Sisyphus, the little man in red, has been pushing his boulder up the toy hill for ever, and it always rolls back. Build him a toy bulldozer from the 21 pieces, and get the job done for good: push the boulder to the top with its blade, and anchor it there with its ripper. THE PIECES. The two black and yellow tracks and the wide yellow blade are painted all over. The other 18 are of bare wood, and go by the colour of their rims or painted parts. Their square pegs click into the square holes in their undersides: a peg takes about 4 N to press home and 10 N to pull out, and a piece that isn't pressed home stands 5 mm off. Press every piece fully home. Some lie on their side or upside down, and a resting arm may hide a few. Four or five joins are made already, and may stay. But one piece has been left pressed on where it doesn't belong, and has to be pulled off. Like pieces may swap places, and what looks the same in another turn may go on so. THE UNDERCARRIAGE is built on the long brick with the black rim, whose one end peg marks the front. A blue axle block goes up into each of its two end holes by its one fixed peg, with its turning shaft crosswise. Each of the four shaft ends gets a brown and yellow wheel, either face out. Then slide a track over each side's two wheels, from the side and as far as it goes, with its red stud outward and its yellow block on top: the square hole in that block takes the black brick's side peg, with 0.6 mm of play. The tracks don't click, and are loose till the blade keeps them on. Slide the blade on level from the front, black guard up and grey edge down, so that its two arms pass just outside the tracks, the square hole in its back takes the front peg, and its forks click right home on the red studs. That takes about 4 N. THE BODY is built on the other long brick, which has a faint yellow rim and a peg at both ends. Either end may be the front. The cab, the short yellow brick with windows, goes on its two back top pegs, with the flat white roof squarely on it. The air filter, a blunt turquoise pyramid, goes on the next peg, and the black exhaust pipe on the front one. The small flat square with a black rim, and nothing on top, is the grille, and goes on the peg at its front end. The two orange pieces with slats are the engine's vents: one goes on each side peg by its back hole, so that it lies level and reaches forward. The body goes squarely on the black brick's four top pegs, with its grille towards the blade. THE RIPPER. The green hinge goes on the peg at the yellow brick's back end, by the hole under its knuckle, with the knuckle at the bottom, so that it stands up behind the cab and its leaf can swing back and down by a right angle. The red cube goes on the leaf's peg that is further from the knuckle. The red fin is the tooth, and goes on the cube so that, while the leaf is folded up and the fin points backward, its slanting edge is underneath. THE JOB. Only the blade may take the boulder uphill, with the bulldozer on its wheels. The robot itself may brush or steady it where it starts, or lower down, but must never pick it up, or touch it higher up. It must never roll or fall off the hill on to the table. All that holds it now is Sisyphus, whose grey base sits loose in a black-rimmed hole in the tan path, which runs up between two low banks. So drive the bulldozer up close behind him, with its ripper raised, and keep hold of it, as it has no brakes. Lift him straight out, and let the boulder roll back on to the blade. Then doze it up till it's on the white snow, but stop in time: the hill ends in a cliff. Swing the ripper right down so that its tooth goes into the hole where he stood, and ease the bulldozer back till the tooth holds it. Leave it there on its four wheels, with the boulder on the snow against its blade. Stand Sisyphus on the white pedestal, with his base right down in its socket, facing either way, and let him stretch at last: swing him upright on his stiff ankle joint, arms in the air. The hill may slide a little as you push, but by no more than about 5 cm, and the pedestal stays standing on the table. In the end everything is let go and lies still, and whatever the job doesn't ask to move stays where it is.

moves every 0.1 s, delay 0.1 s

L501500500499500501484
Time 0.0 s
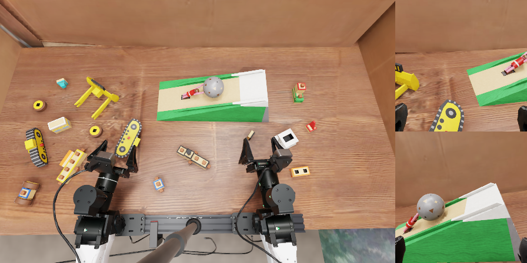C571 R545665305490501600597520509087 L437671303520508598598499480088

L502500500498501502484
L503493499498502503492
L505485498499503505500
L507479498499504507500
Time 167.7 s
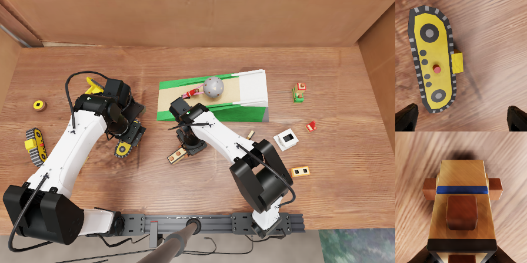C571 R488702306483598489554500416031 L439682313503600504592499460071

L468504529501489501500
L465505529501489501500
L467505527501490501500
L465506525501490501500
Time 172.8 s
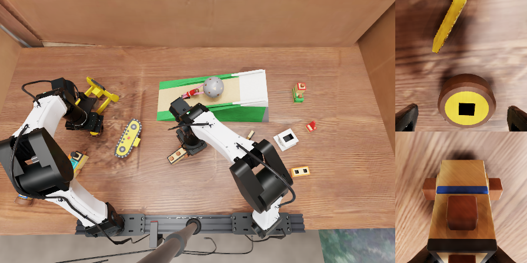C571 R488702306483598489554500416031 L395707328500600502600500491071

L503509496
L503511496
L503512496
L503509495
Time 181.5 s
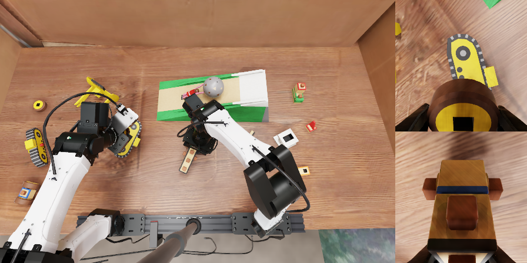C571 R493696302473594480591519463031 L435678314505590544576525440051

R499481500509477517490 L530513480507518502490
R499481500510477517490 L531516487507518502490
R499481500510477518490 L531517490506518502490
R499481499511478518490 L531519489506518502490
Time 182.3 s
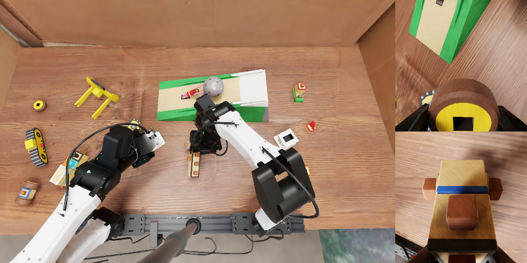C571 R495695299462590477591541507031 L458677309528574561550543425051

R498480499513479519490 L530517481507518501490
R497480499514479519490 L529517480507518501490
R497479499514479519490 L528517477507518501490
R497479500514480519490 L526517476507517501490
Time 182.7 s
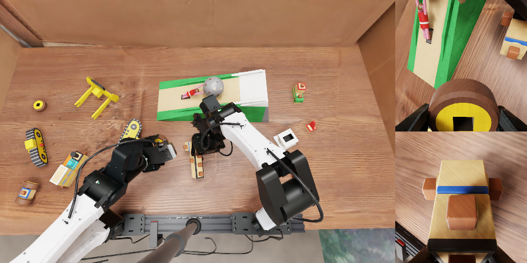C571 R496694298456587476582549529031 L469677305543564564536552423051

R497481501511485516490 L517517481504512502490
R497481501510487515490 L514520486502510503490
R496481501510489514490 L513522489502509503490
R497482501509490513490 L512525489501508503490
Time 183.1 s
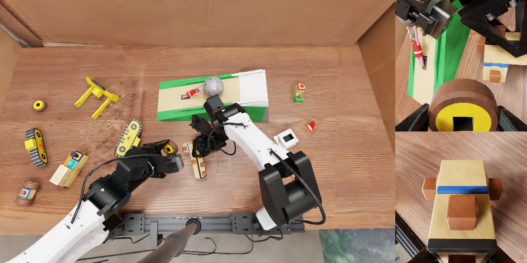C571 R497693298452584475571554545031 L477676301553557563528559424051

R496482501509492513490 L508530492498506505490
R496482502508493512490 L505531495496503505490
R496482502507494511490 L504530497495502505490
R496482503506496510490 L501527495495502505490
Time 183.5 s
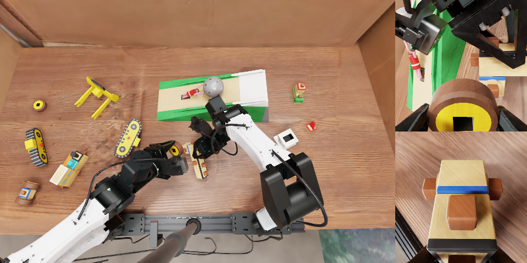C571 R497693297450583475564555554031 L481678300556555562524561424051

R497482503505497510490 L500526495496502505490
R497482502505497510490 L500524496496502504490
R497485501504498509490 L499524495496501504490
R496489501502499508490 L498524493496501505490
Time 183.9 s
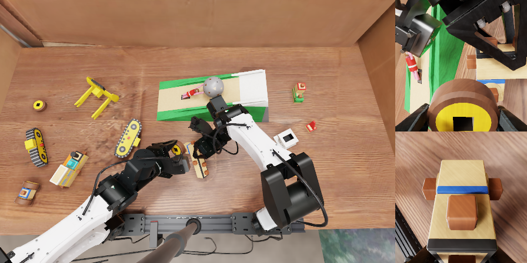C571 R497693297449582475561555557031 L482680301556555561523561424051

R496488502501500507490 L497522493496501504490
R496487503502500507490 L497521493496501504490
R496487503502500507490 L497521493496501504490
R496487503502500507490 L496521494496501504490
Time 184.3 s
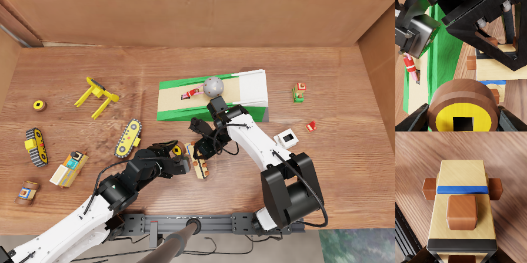C571 R498693297449582475560555558031 L482680301557556561523561424051

R496487503501501507490 L497521494496501504490
R496487503501501507490 L497521494496501504490
R496487503501501507490 L496521494496501504490
R496487503501501506490 L496521494496501504490
R496488503501501506490 L496521494496501504490
R496488503501501506490 L496521494496501504490
R496488503501501506490 L496521494496501504490
R496488503501501506490 L496521494496501504490
R496488503501501506490 L496521494496501504490
R496488503502501506490 L496521494496501504490
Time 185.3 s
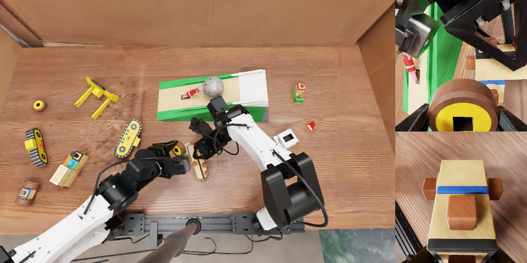C571 R497693297448581474559556558031 L482681301556556561522560423051

R497490503502500505490 L497517495497501503490
R497491502502500503490 L499509497
R498493502502500503490 L500503498
R498494502502500502490 L500502499
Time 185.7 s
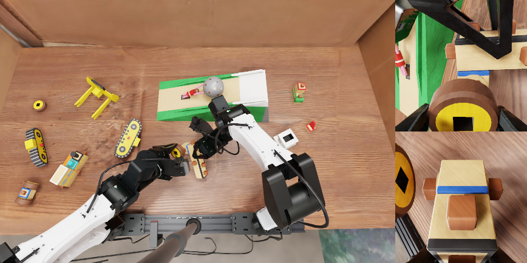C571 R497692297445580474558558557031 L481685300555559559520559422051

R499494502502500502490 L500502499
R499494503503500502490 L500502499
R499494503503500502490 L501502499
R499494502 L501502498
R499494502 L501502498
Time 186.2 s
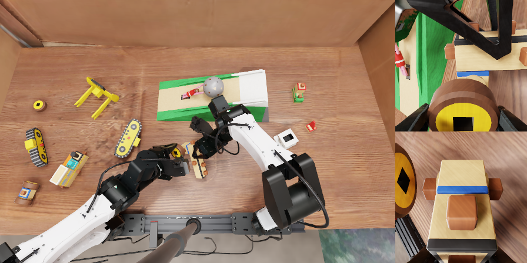C571 R497692297445579475558558557031 L481685300555559559520559422051

R499495502 L500502499
R499495502
R499495502
R499495502
R499495502
R499495502
R499496501
R500497501
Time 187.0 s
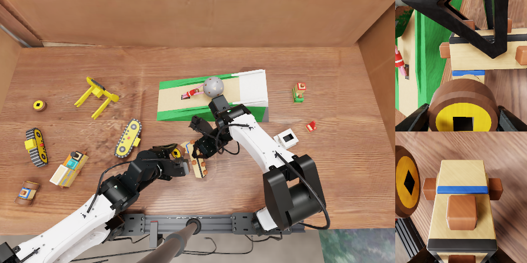C571 R496691297444579476557558558031 L481685299555559559520559422051

hold
hold
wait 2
L502500500498499497490
L504501500496498494490
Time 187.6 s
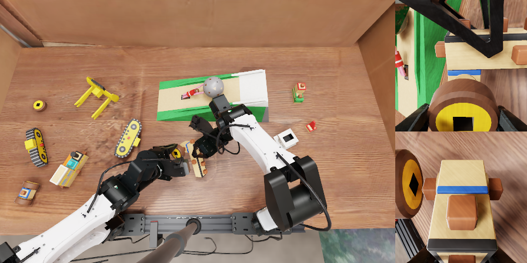C571 R496690298444579477557558559031 L482686299555559559520559422051

L504502500496498495490
L503503501496498496490
L502502501497498497490
L501501501498498498490
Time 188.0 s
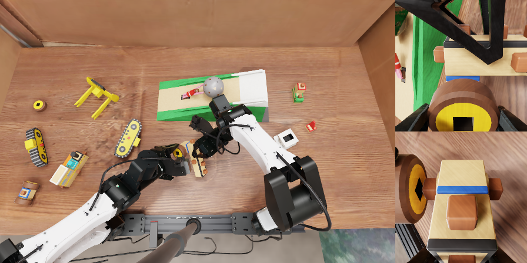C571 R496690298444579477557558559031 L483686300557559557522557420051

hold
hold
hold
hold
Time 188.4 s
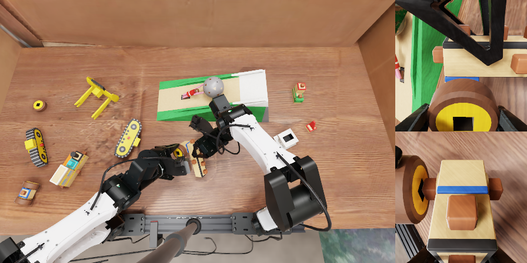C571 R496690298443579477557558559031 L483686300557559557523556420051

hold
hold
L500500502
L500500503
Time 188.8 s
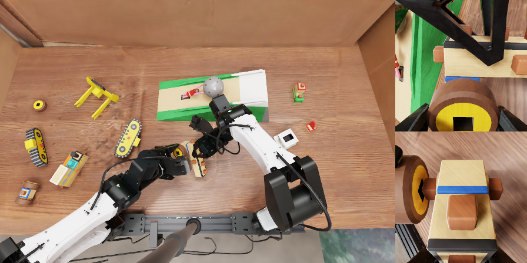C571 R496690298443579477557558559031 L483686300557559557524555420051

L500501502
L500500502
hold
L499500501
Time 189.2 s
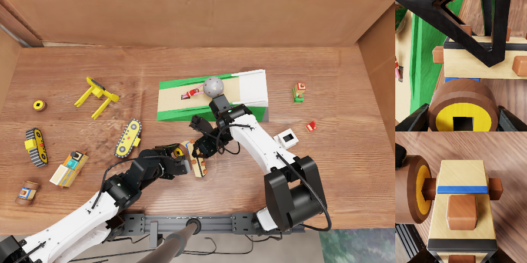C571 R497690298443579477557558559031 L483687300557559557524555420051

L499502501
L498503500
L497503501
L496502502
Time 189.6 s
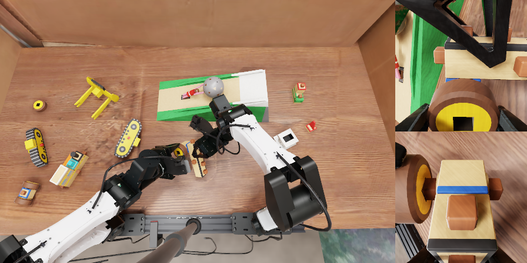C571 R497690297444579477557558559031 L484687300558558558524555420051

L498499503
L500497504
L501497502
L502497501
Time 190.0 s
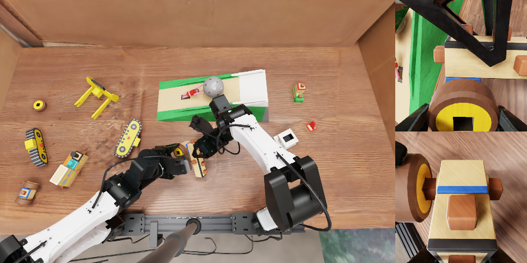C571 R497690297444579477557558559031 L483687300558558557524554420051

L501500499
L499503499
L497503500
L496504501
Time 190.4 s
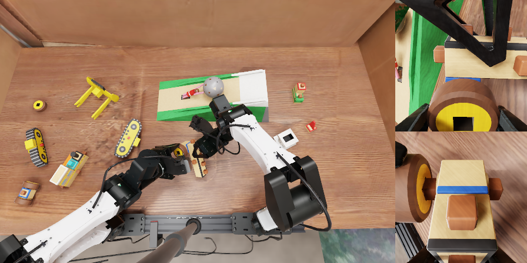C571 R497690298444579477557558559031 L484687300558558557525554420051

L497501502
L498499503
L499498503
L501497502
L500499501
L500500501
L499500501
L498501502
L498500502
L499500502
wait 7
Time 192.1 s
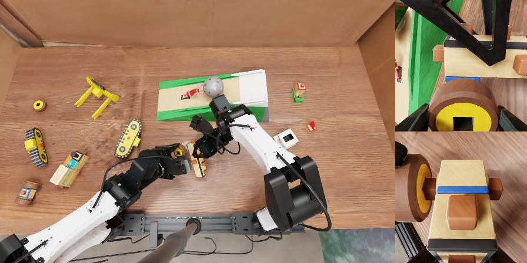C571 R497690298444580477557557559031 L484688300558558557525554420051

R498499500 L500497502
R498499500 L500497502
R498499499 L501497502
R498499500 L501497502
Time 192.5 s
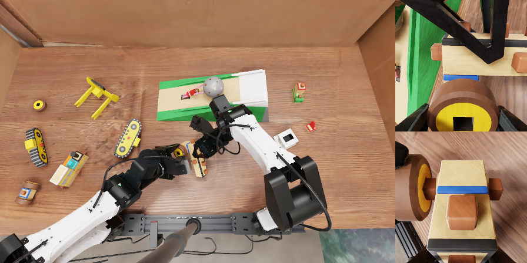C571 R497691298444580477557557559031 L483688300558559557524554419051

L500497502
L500497501
L499498500
R499499500 L498498498
L498498498498497497490
L498497499495495494490
L499496500494493492490
L500495500493491490490
L500495501494493492490
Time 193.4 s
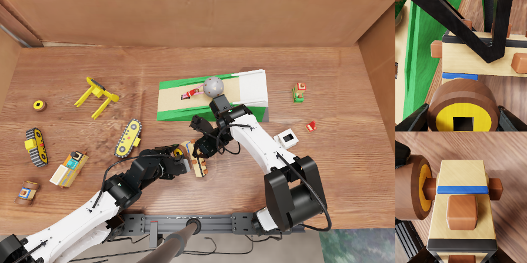C571 R497690298444580477557557559031 L483688300557559556528550418051

L500496501496495494490
L501496501498497495490
L501496502499498496490
L501496502500498497490
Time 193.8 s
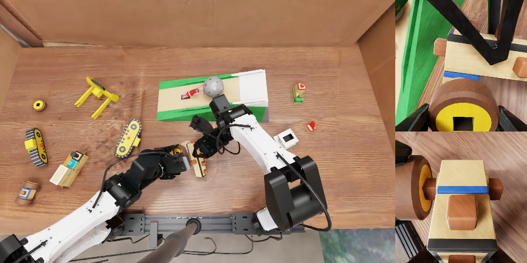C571 R497690298444579477557557559031 L483688300557560556534546418051

L501496502
L501496502
L501496502
L501496502
L501496502
L501496502
L501496502
L501496501
L501497501
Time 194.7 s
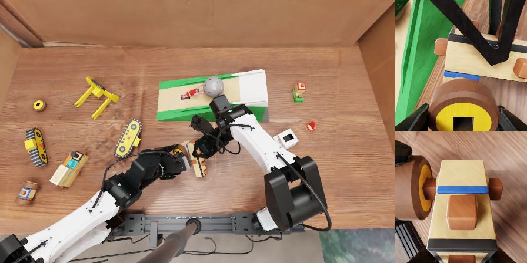C571 R497690298444579477557558558031 L483688300557559556535545418051

L500497501
L500497501
L500497501
L500497501
L501497501
L501497501
L500497501
L500497501
L501497501
L501497501
L499498499
L498498498500500500490
L498496499496496496490
L499493500492492491490
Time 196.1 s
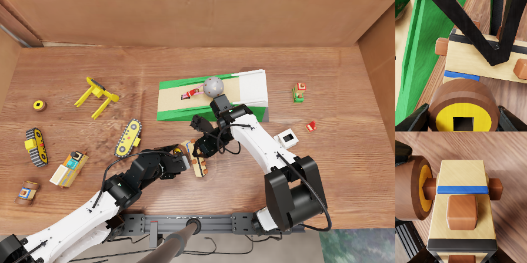C571 R497690298443579477557558558031 L483688300557560556536544418051

L501492502494493491490
L502492503496495493490
L502492503499497496490
L502492504500498497490
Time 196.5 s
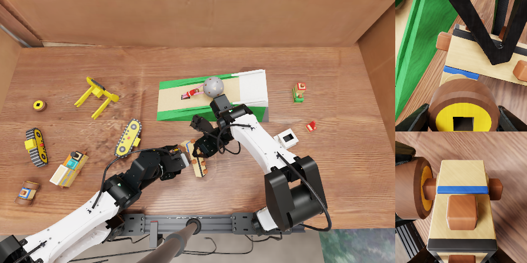C571 R497690298443579477557558558031 L483688299557561556542537417051

L502492504
L502492504
L502492504
L502492504
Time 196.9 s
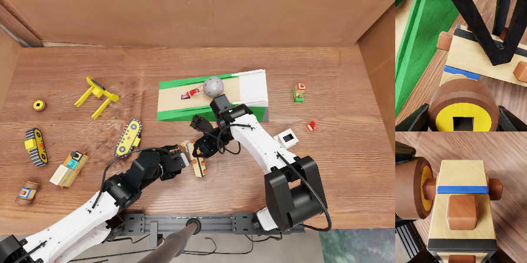C571 R497690298443579477557558558031 L483688299557561556543536417051

L502492504
L502492503
L502492503
L501495502
L500497501
L500497501
